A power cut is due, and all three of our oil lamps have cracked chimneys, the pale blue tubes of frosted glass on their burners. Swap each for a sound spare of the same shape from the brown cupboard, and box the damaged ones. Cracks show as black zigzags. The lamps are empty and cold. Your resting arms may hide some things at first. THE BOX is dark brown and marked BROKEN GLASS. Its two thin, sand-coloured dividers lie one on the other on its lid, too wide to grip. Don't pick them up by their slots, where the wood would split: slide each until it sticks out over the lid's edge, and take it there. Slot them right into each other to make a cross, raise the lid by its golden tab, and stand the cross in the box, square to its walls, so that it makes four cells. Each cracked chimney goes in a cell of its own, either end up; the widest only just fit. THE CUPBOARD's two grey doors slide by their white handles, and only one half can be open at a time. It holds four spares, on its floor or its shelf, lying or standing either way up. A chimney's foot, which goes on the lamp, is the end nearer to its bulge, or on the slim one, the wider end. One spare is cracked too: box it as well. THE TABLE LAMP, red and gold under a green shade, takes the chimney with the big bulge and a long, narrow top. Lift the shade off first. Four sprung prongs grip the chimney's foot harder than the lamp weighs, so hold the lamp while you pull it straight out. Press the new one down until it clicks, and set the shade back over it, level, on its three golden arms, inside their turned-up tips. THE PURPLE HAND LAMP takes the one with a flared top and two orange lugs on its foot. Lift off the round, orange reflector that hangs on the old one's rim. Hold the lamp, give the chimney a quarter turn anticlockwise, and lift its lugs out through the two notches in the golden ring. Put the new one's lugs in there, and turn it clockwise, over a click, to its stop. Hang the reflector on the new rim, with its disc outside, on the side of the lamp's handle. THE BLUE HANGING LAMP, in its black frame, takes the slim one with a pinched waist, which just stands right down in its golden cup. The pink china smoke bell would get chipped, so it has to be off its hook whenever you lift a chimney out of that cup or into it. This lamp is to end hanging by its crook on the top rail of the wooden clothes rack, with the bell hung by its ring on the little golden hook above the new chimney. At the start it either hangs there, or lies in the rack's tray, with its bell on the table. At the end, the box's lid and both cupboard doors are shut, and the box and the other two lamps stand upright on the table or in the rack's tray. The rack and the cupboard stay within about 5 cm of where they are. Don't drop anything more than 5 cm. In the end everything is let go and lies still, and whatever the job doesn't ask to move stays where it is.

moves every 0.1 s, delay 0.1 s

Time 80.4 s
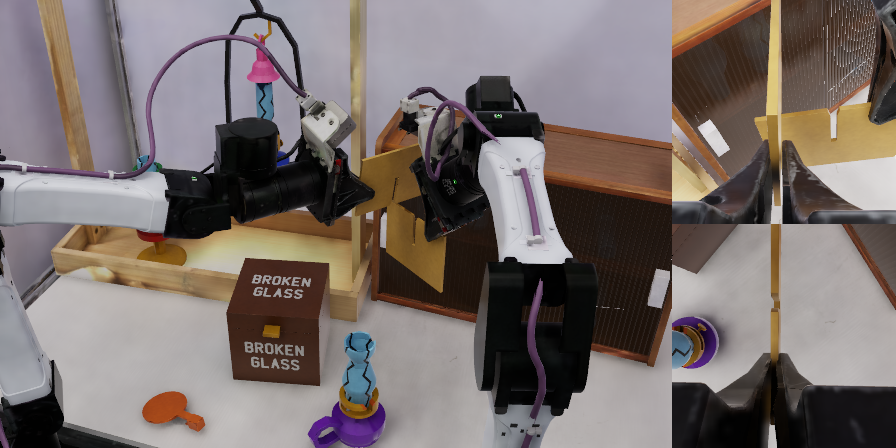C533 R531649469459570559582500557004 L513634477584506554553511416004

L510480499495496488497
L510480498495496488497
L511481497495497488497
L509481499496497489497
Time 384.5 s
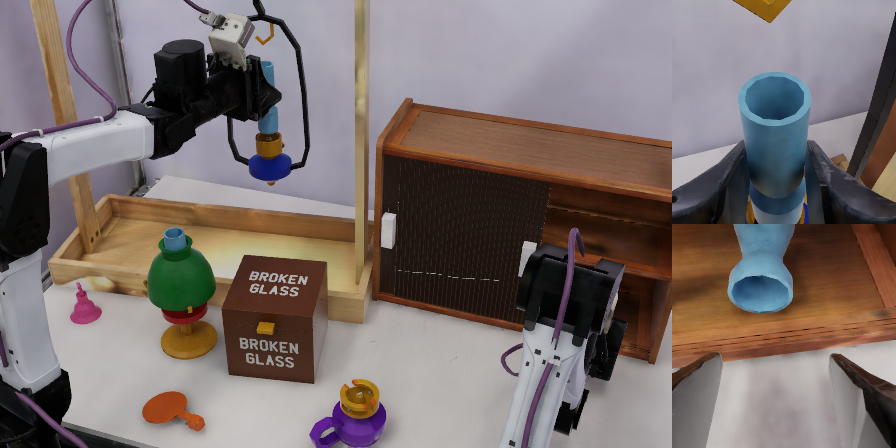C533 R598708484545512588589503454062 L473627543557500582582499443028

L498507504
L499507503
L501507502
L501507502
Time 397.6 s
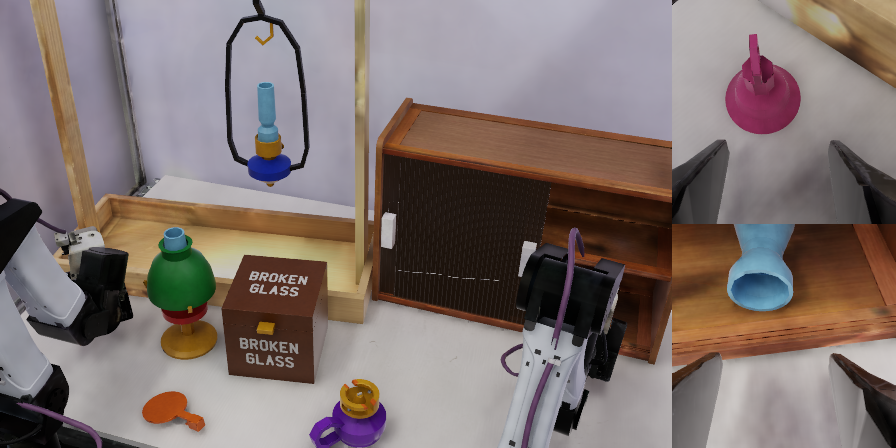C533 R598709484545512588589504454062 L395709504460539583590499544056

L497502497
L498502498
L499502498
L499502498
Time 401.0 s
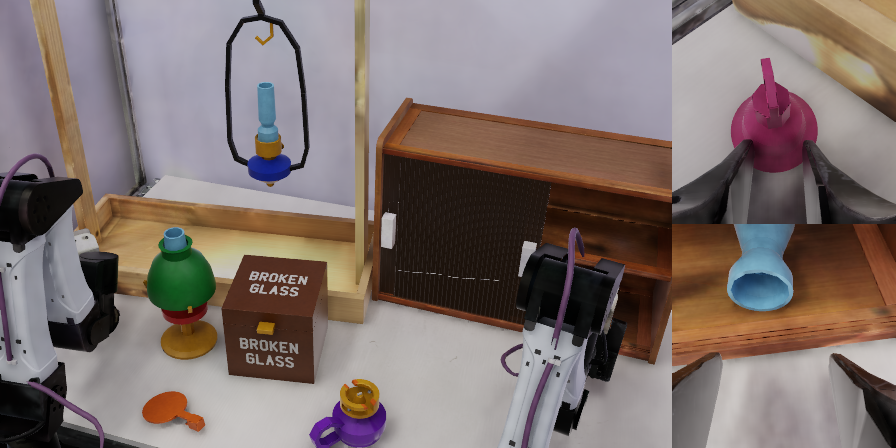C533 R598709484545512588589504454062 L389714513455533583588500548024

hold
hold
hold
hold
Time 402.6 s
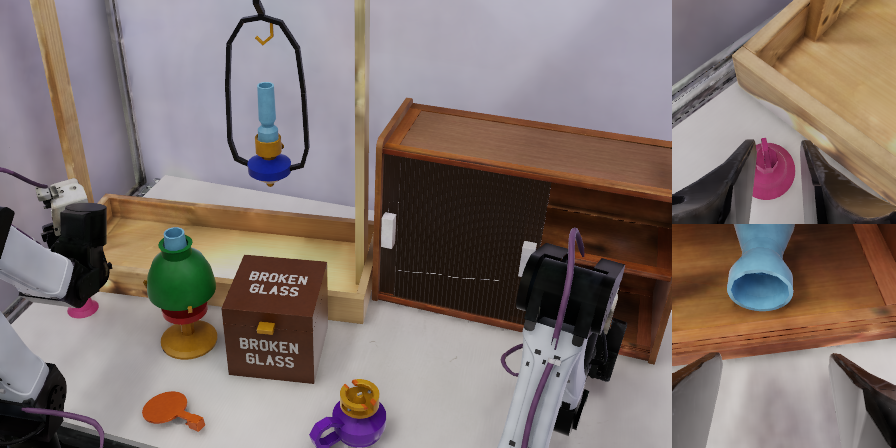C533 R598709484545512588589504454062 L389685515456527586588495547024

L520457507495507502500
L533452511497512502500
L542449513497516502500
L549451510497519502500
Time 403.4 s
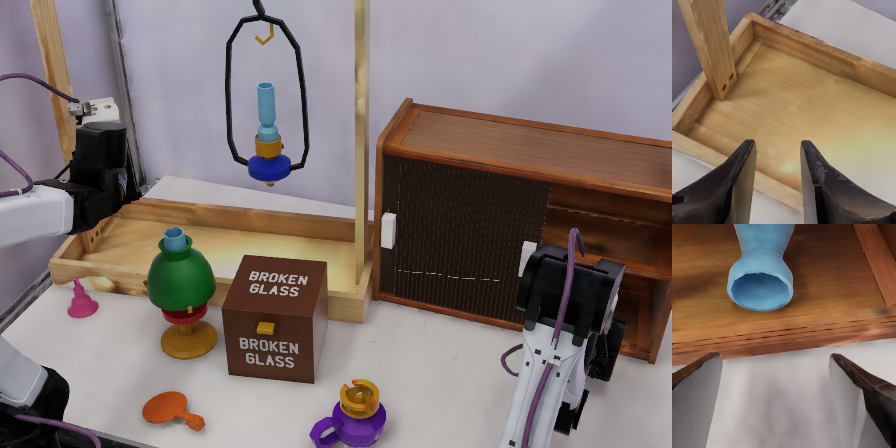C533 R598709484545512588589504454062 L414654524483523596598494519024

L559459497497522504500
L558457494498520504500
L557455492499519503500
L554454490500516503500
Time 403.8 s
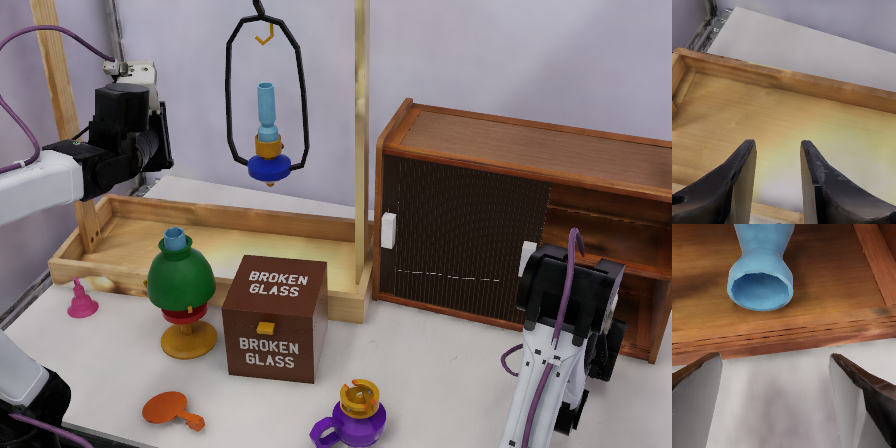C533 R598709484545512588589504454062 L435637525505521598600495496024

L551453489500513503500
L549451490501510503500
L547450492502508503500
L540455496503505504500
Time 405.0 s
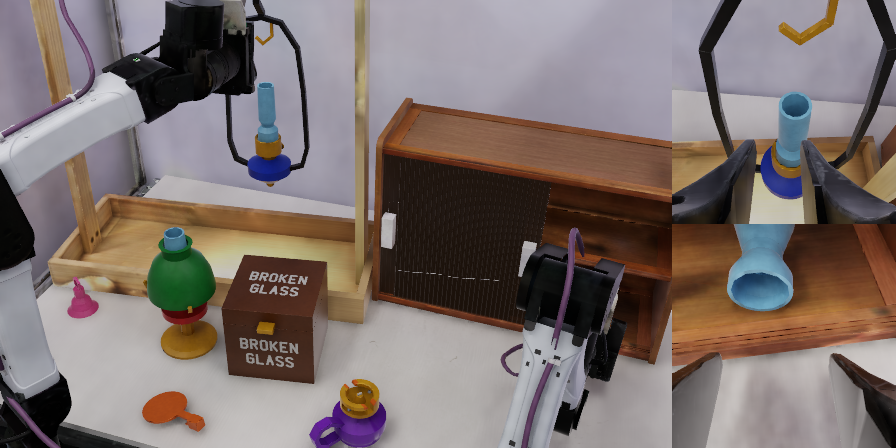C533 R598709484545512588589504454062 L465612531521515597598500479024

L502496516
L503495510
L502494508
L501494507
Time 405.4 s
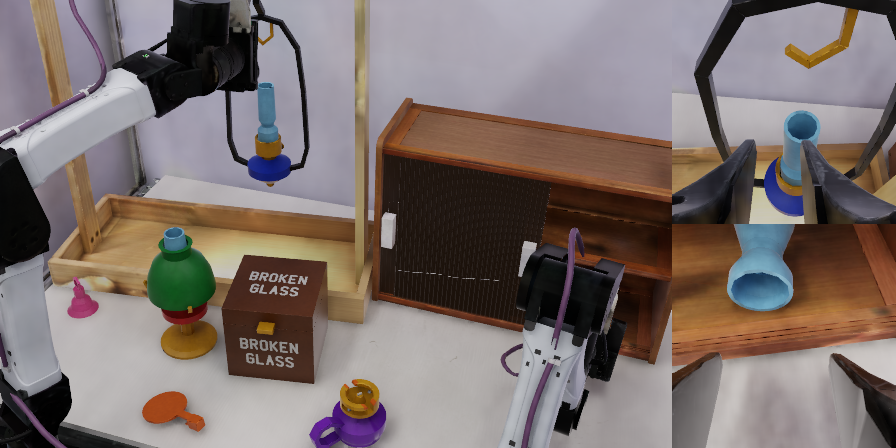C533 R598709484545512588589504454062 L466614535521516596598501479024

L501492508
L501493507
L501493506
L501494506
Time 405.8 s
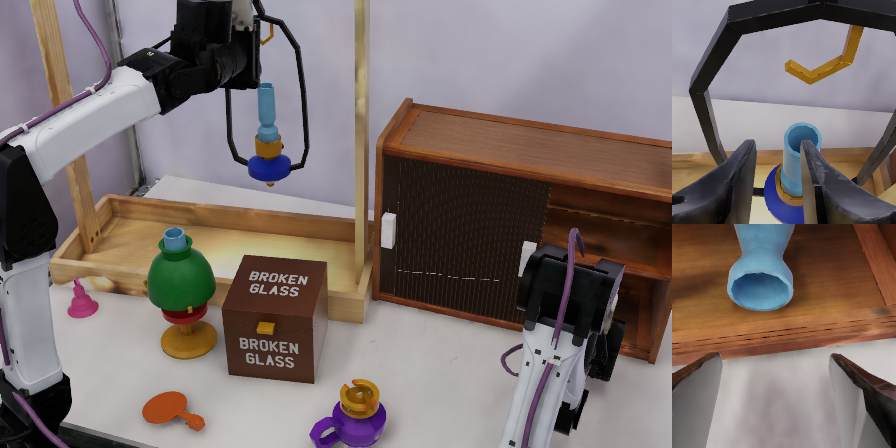C533 R598709484545512588589504454062 L467614537521516596598501478024

L501492507
L500492505
L500492503
L500492500
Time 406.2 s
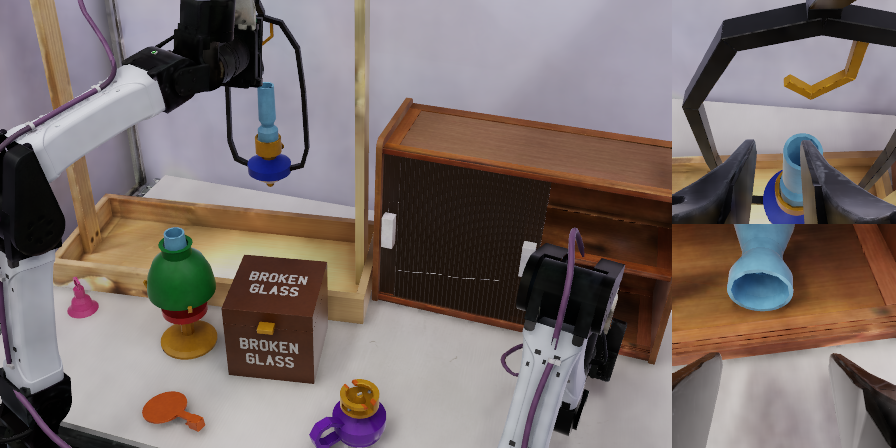C533 R598709484545512588589504454062 L467615540521516596598501478024

L499491499
L499491499
L499492499
L499493499
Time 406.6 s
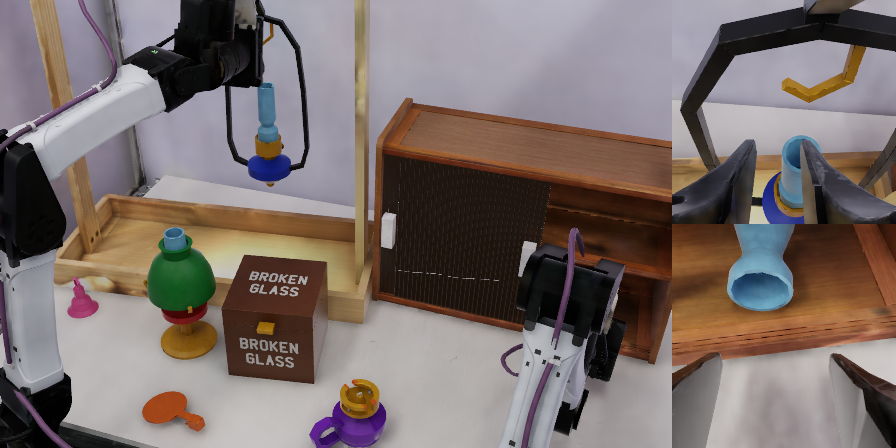C533 R598709484545512588589504454062 L467613540522515596598500478024

L499497499
hold
L499502499
L499502499
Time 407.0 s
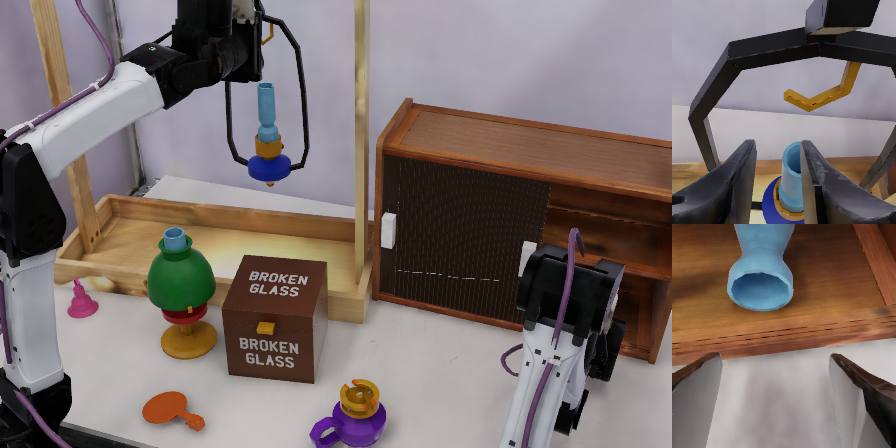C533 R598709484545512588589504454062 L467612539522514596597500478024

hold
hold
hold
hold
L499498490501500500516
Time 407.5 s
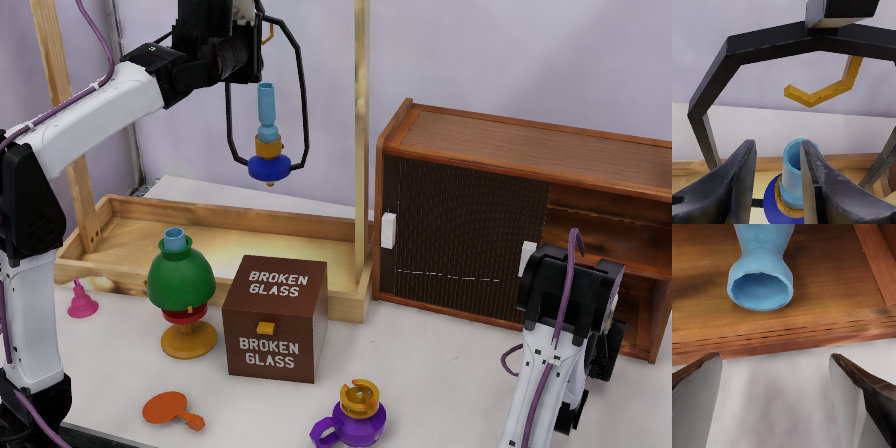C533 R598709484545512588589504454062 L467612539522515596597500478024

L497497481501500500516
L494496471501500500512
L489491463
L476489464504498499517
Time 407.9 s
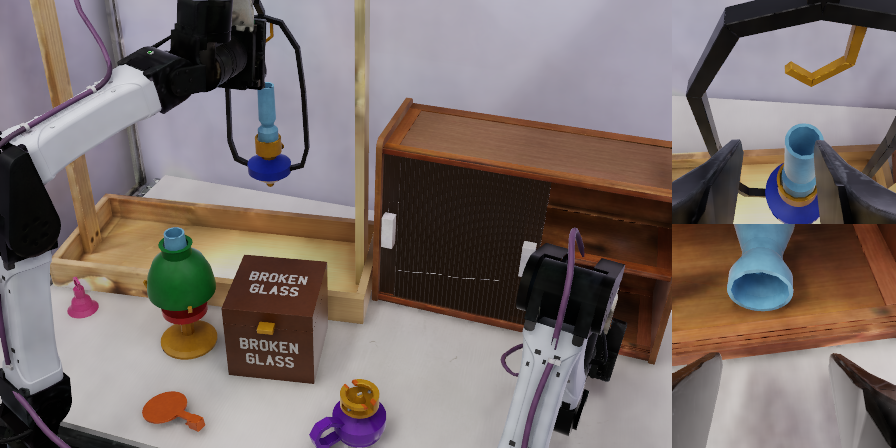C533 R598709484545512588589504454062 L466614535523517596597502477040

L463493470506497500516
L467498482505496500512
L469505490505495499500
L470512497504493498500
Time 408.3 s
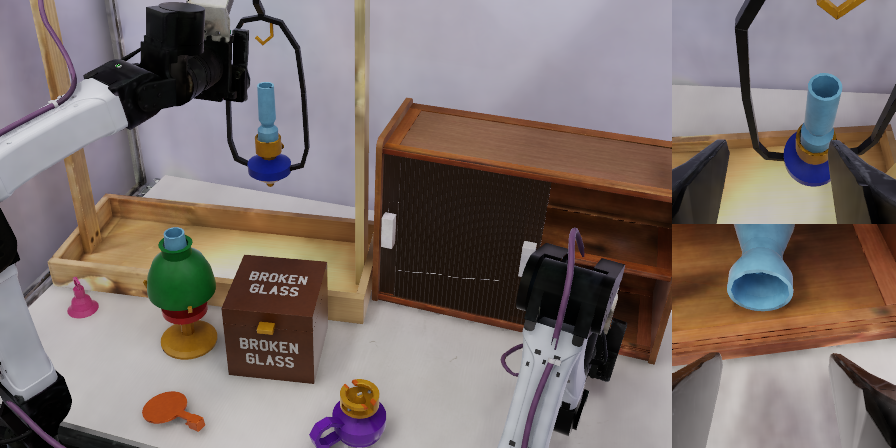C533 R598709484545512588589504454062 L458612527522513597597503478056

L464525497503492499500
L461526496502491498500
L461520494503489496500
L462517494504489495500
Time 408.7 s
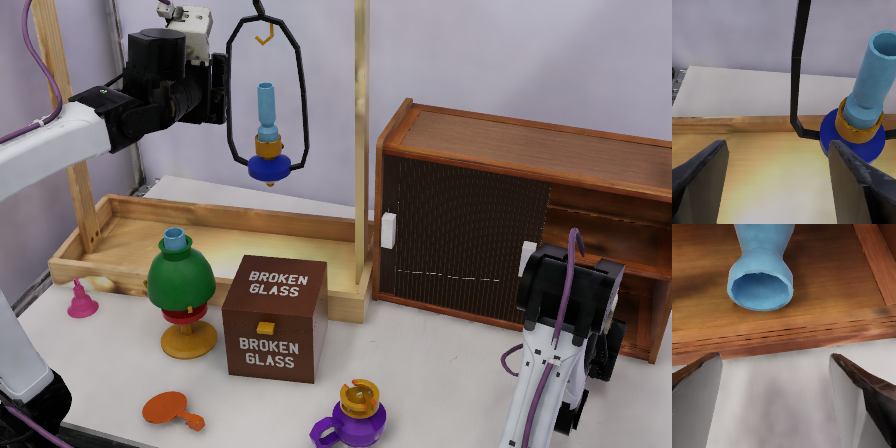C533 R598709484545512588589504454062 L445625525513516598599505486056

L472511496504491495500
L471515496503490495500
L470517495502488494500
L464524493501486494500
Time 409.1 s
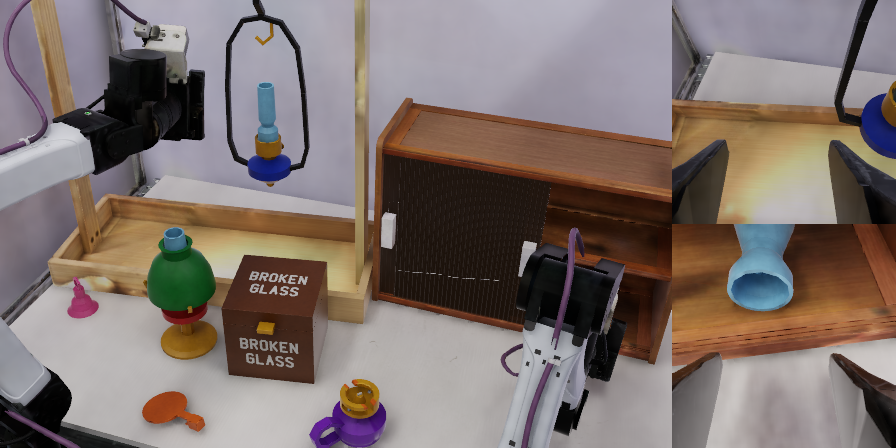C533 R598709484545512588589504454062 L438630524507516599600505493056

L471518494501488494500
L470517493502488493500
L469519492502487493500
L464526490501485493500
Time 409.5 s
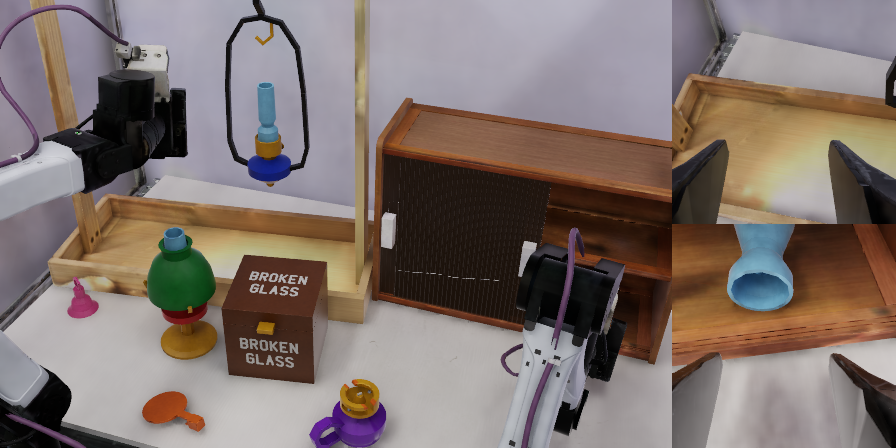C533 R598709484545512588589504454062 L429637522497518598600504503056

L471519492501487494500
L471519492502487494500
L470521491502486494500
L464529488501484495500
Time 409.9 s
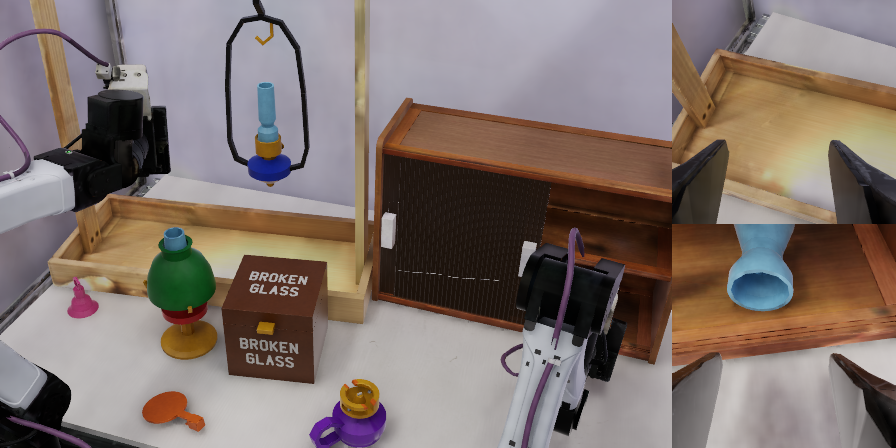C533 R598709484545512588589504454062 L418645520485520597599502515056

L471522491501487495500
L472522491502486495500
L471524490502486495500
L467531487502484495500
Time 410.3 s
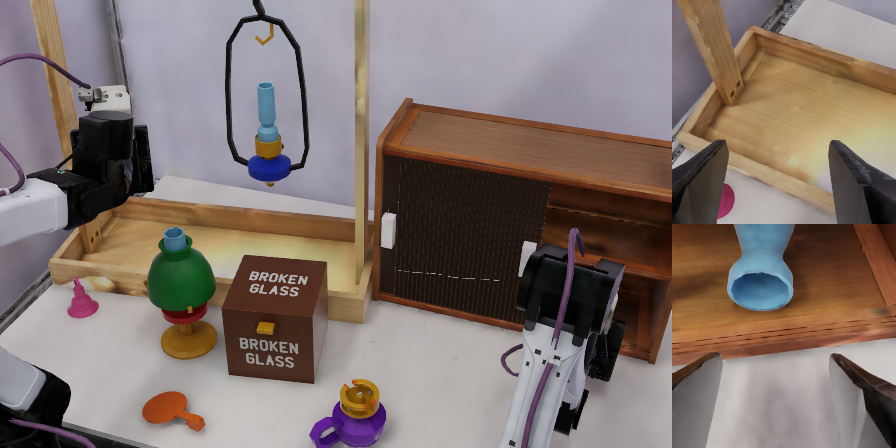C533 R598709484545512588589504454062 L410653517474522594597502526056

L472524489502486496500
L474524489503486495500
L474526489503486495500
L470534487502485496500
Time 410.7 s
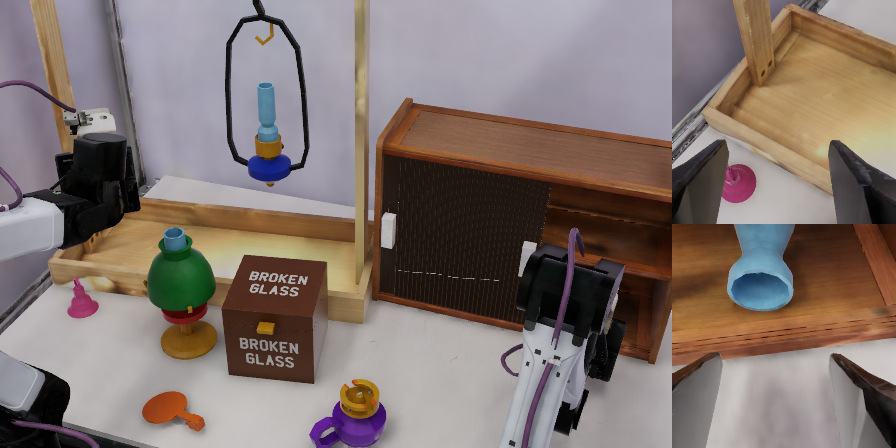C533 R598709484545512588589504454062 L404660514466523591594501535056

L475527489502487496500
L479528490503488496500
L481530491503488496500
L478539489502488496500
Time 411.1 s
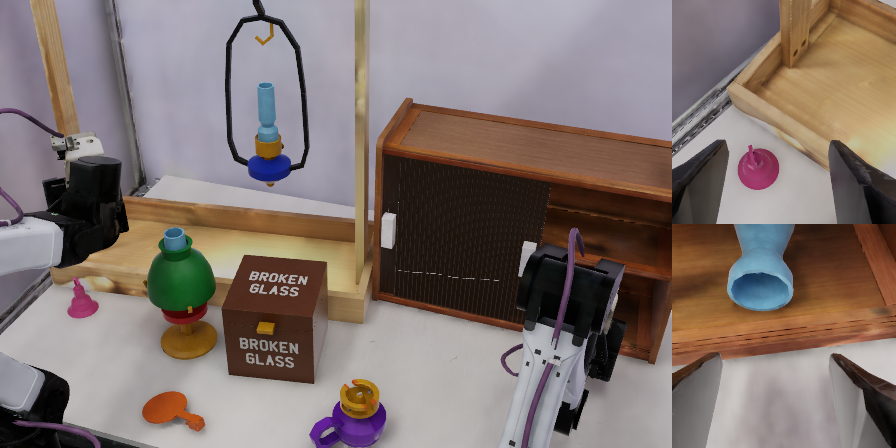C533 R598709484545512588589504454062 L397669511457525587590501544056

L481531491502489497500
L486533493502491497500
L490535494502493496500
L490544493501494496500
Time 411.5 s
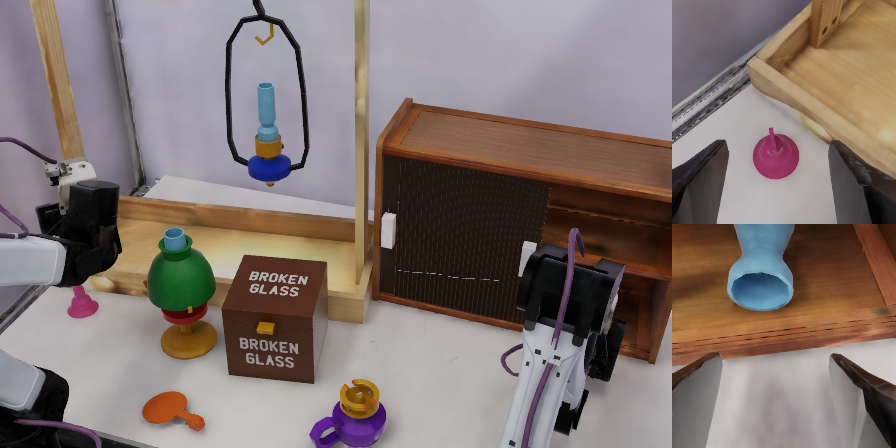C533 R598709484545512588589504454062 L392682509451528583587502550056

L491534494501495497500
L496533496502497496500
L501531498503499495500
L502533497502500495500
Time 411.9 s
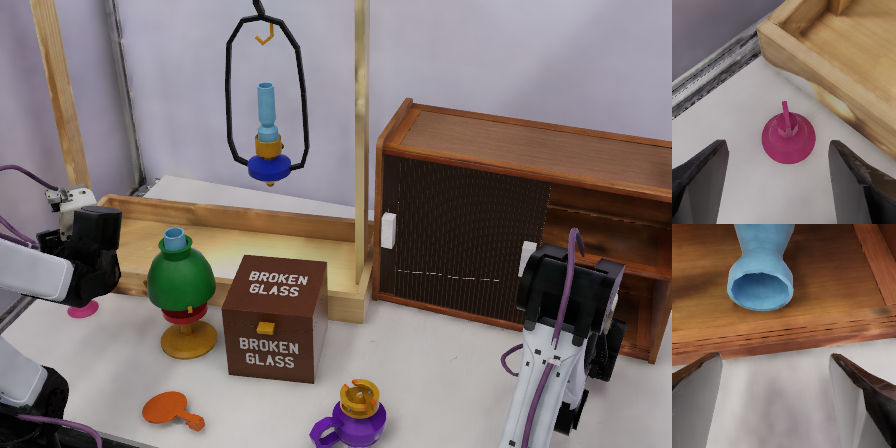C533 R598709484545512588589504454062 L391691508450530581586503551056

L502535496501501495500
L503527498503501495500
L503520499504500495500
L502517499505500496500
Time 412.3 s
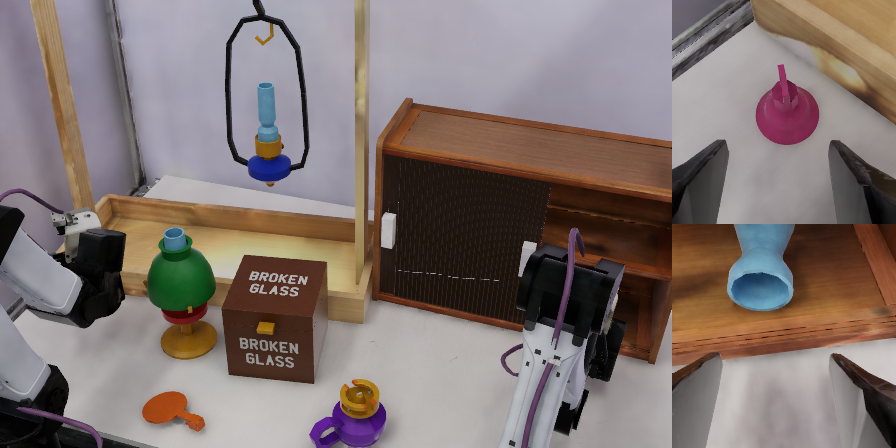C533 R598709484545512588589504454062 L391702506452535581587505550056

L501512499505499496500
L501512498505499496500
L500510498504499497500
L500509498504498497500
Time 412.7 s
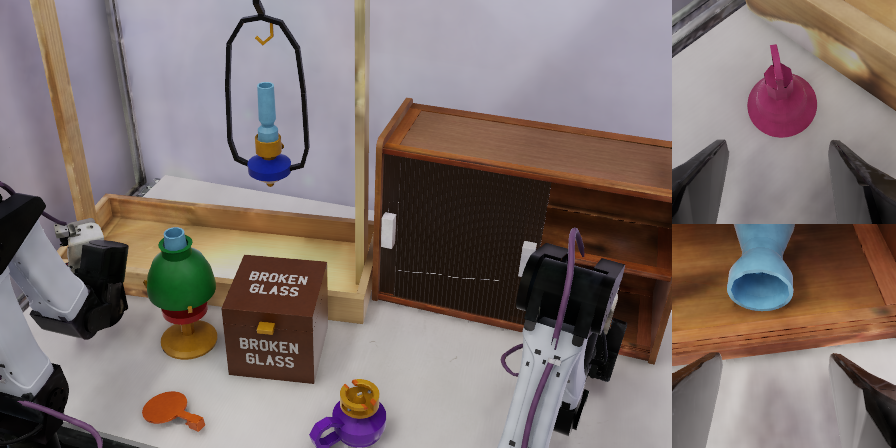C533 R598709484545512588589504454062 L392707507453534581587503549056

L499509497504498497500
L499510496504498497500
L499510495503498497500
L499506495503498497500
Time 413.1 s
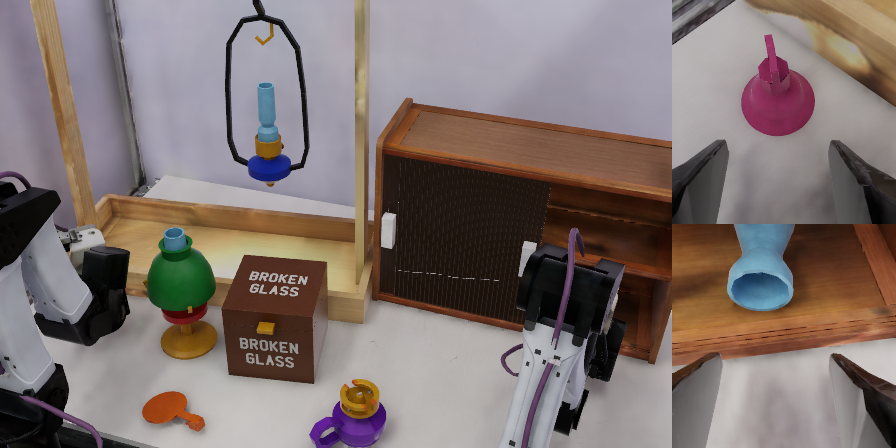C533 R598709484545512588589504454062 L392709507453534581587503549056

L499502496504498497500
L499500496503499498500
L498502494502499498500
L498503493
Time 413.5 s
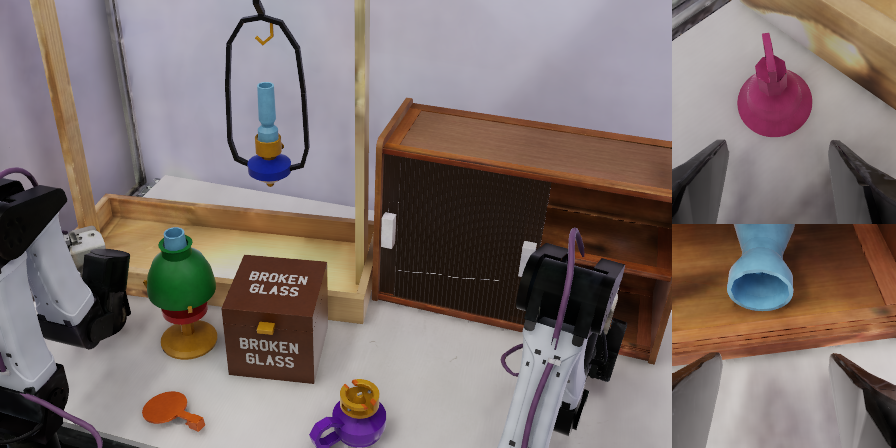C533 R598709484545512588589504454062 L392709508453533582587501549056

L498504493
L498503495
L499500498
hold
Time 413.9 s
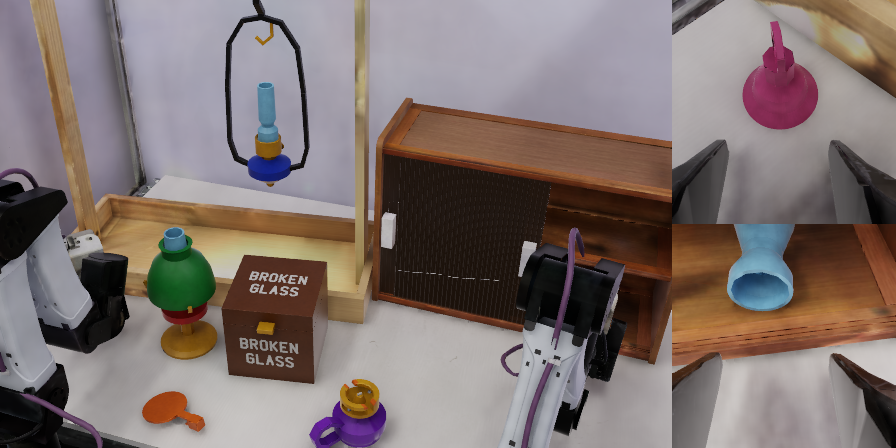C533 R598709484545512588589504454062 L392710506453533582587500550056

hold
hold
L497501503
L495503507500499501500
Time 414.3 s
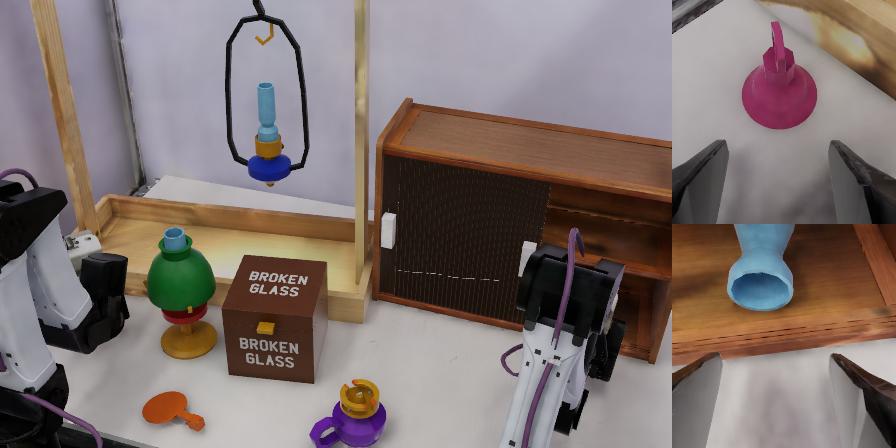C533 R598709484545512588589504454062 L391710506453533582586499550056

L493504511
L493504516501500501500
L495499522
L497496526504501501500
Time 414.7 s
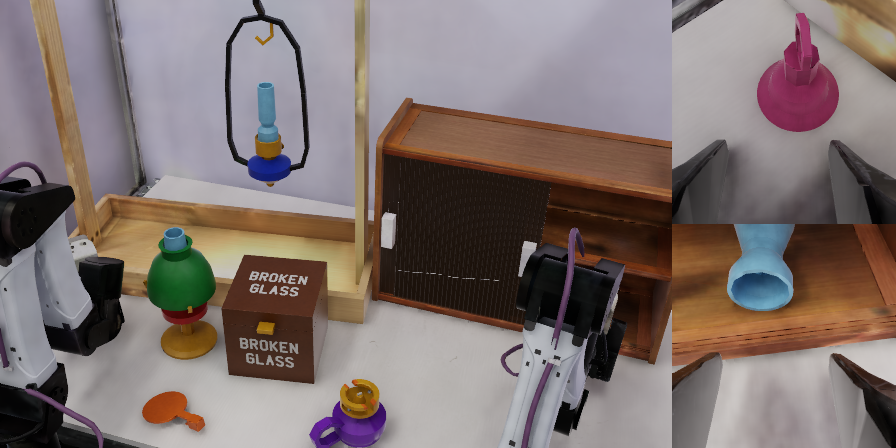C533 R598709484545512588589504454062 L388714508450534579584500554056

L500494522504502501500
L500494520503502501500
L499495517502502502500
L498496518502502502500
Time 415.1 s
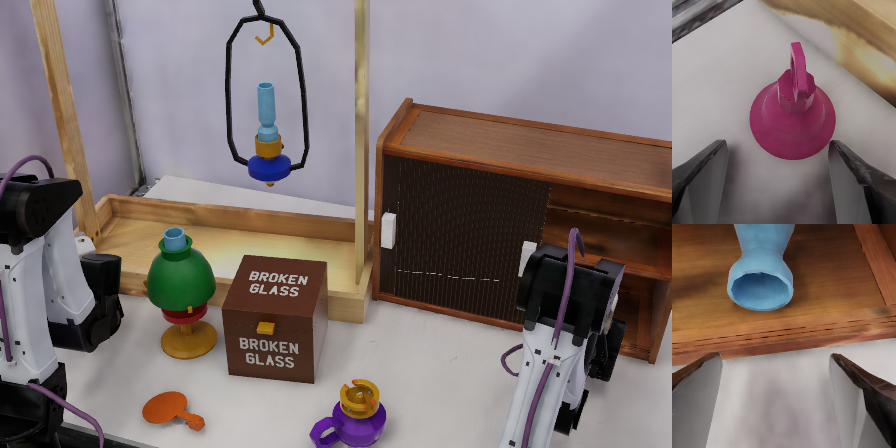C533 R598709484545512588589504454062 L387714511449533580584498554056

L499497516501503502500
L499497515501503502500
L499496515502502502500
L499496517502502502500
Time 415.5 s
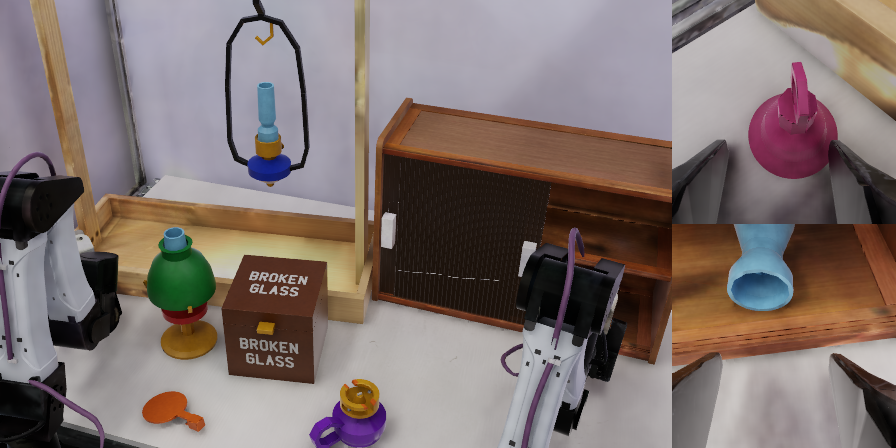C533 R598709484545512588589504454062 L386714514449532580584498554056

L500497514501502502500
L501497511500502502500
L502497509500503502500
L502497508500503502500
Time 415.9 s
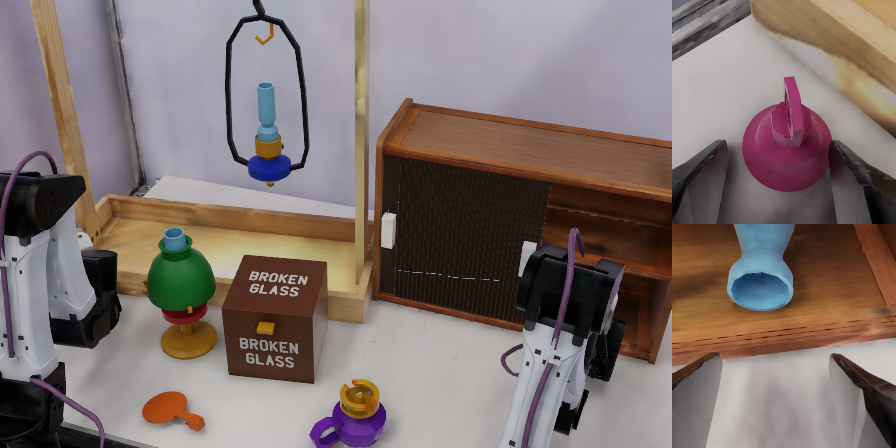C533 R598709484545512588589504454062 L385714515449532580584497554056

L502497508500502502500
L502496508500502502500
L501497507
L501498504
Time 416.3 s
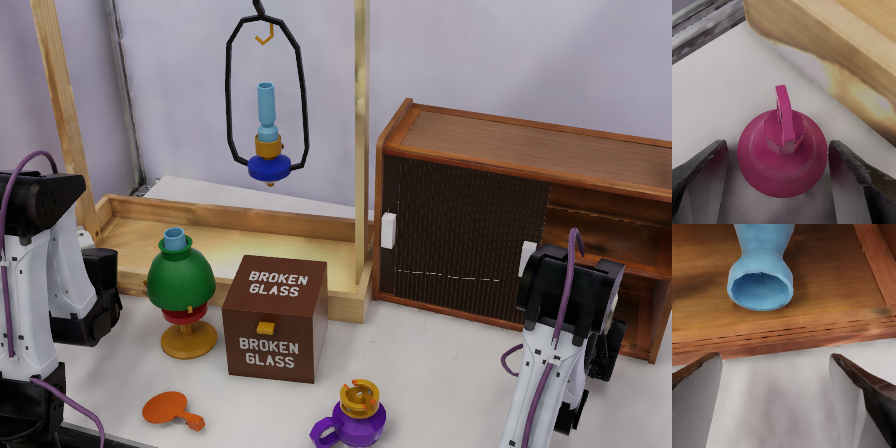C533 R598709484545512588589504454062 L386714517450530581585498553056

hold
hold
hold
L500501500501499501500
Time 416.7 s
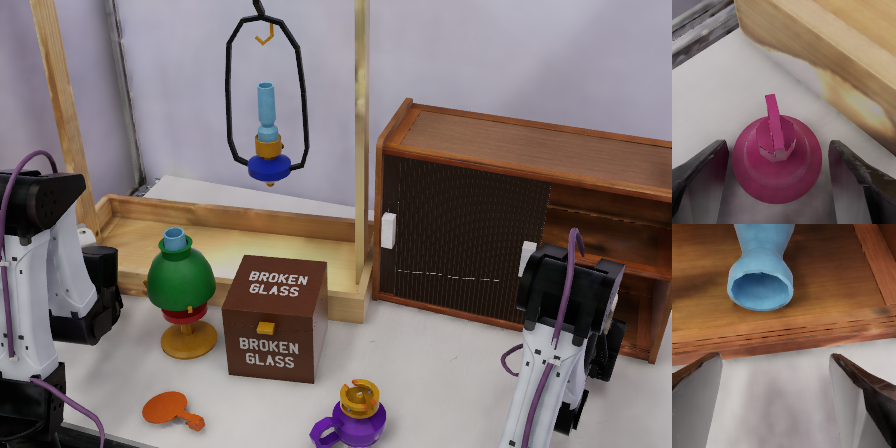C533 R598709484545512588589504454062 L386713517450530581585499552056

L500501501502499502500
L499500501503498502500
L498497503505497503500
L497493503506497502500
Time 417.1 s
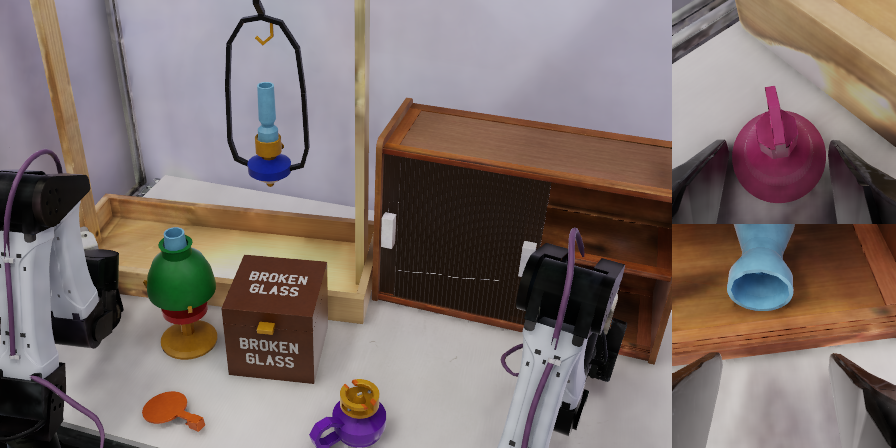C533 R598709484545512588589504454062 L385715517450530581585500553056

L498494502505498502500
L499494500504498501500
L499494500503498501500
L499495499
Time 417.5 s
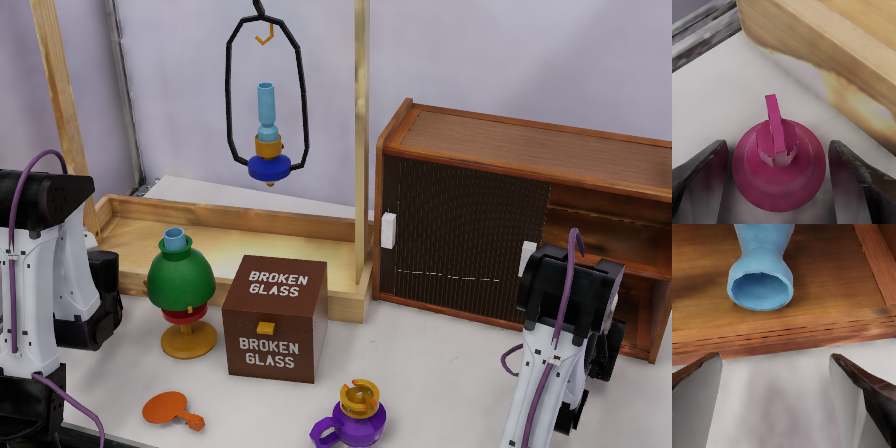C533 R598709484545512588589504454062 L385714518448527581584500554056

L500497499
L501498499
hold
hold
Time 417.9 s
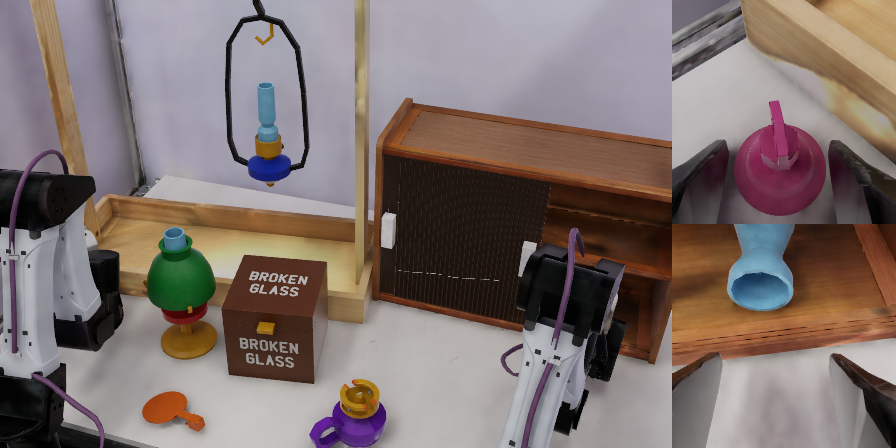C533 R598709484545512588589504454062 L385713518447525581584499555056

hold
hold
hold
L500501499500501500469
L500501499500501500469
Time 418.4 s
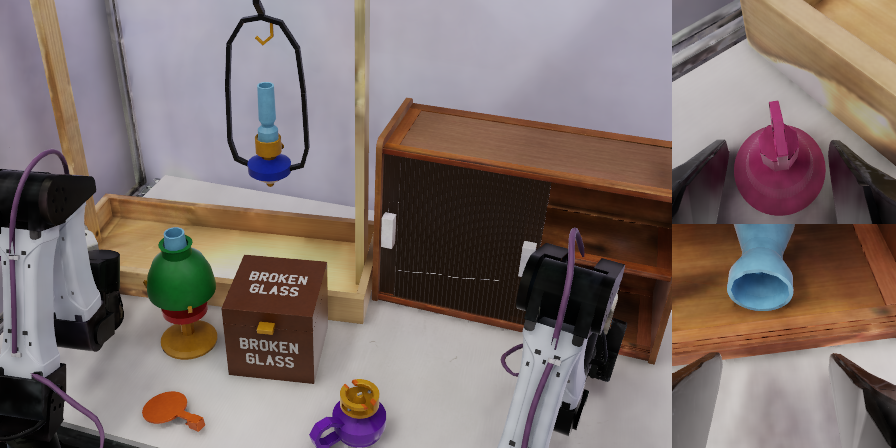C533 R598709484545512588589504454062 L385713518447525581584499555048

L500501499499501500477
L500502499499501500489
L500502500499501500489
L500502499499501500489
hold
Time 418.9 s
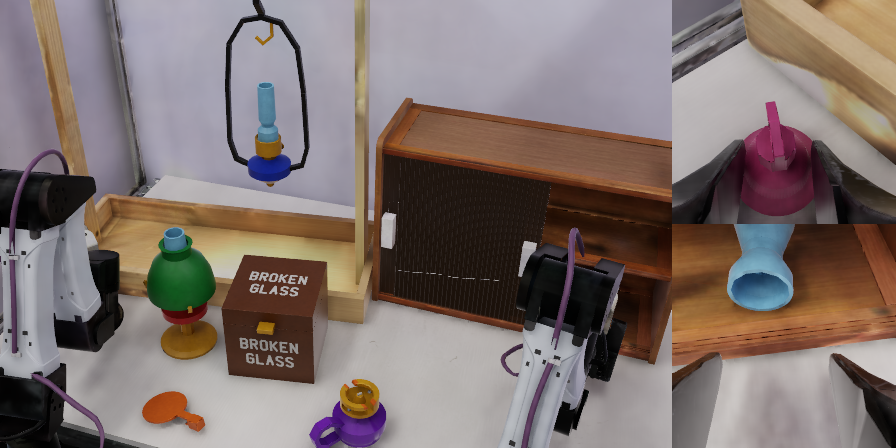C533 R598709484545512588589504454062 L385713518447525581584499554036

hold
L500493500
L501485500
L501475500
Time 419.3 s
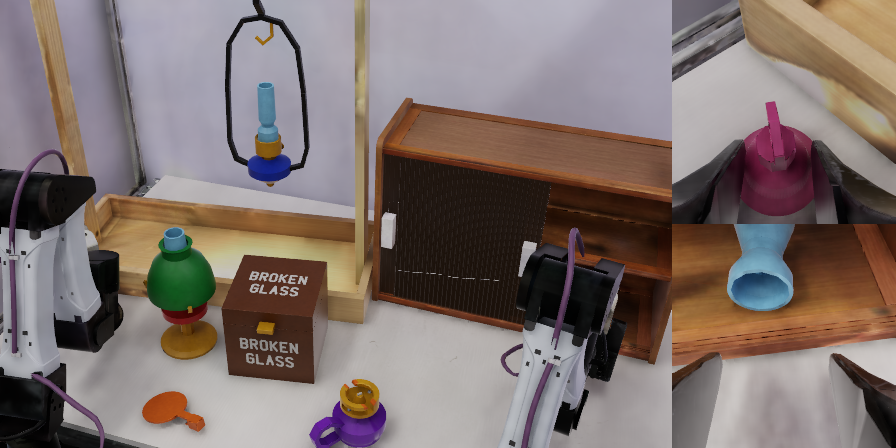C533 R598709484545512588589504454062 L385711518448525582584500554036

L500466501
L499464500
L499465499
L500465500496499500490
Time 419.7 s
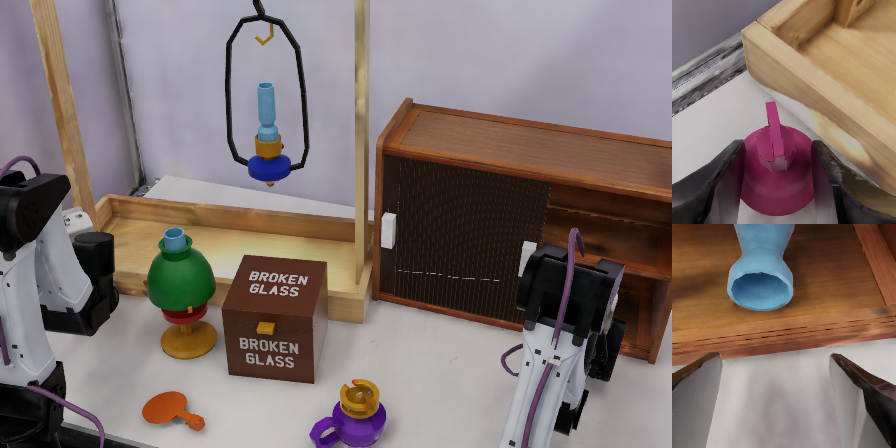C533 R598709484545512588589504454062 L385701518449523583584497553036

L500462501497499500490
L499465501496499500490
L498468499496498501490
L498481499495498501490
